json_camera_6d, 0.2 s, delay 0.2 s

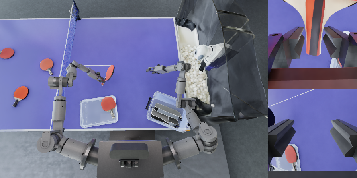R 153 -168 1278, -54 -2 84, 82 19 54, 56. L -323 -91 1422, 51 37 78, 42 69 -59, 31. Camera 1448, 0 -34 -94
{"right": {"position": [0.153, -0.168, 1.278], "rotation": [0.175, -0.981, 0.088, 0.821, 0.194, 0.537], "gripper": 0.056}, "left": {"position": [-0.323, -0.091, 1.422], "rotation": [0.756, -0.625, -0.195, 0.416, 0.689, -0.593], "gripper": 0.031}}

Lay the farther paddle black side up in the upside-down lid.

{"right": {"position": [0.032, -0.115, 1.279], "rotation": [0.135, -0.965, 0.227, 0.683, 0.256, 0.684], "gripper": 0.055}, "left": {"position": [-0.281, -0.062, 1.376], "rotation": [0.329, -0.942, -0.060, 0.422, 0.203, -0.884], "gripper": 0.020}}
